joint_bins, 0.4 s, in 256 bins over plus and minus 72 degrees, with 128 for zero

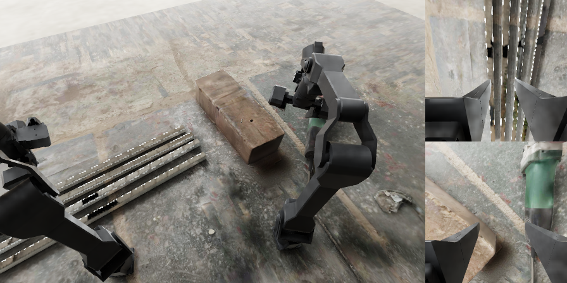R joints -17 95 80 -58 3 11, 346 -342 142, 27 -13 -96, -47 -88 -1, 68. L joints 39 96 91 -85 0 105, 229 416 176, 0 0 -100, -91 -41 0, 34. Camera -118 3 709, 56 -9 -82, -14 -99 1

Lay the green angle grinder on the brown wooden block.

104 136 135 133 122 105 249 128 128 128 128 128 128 102
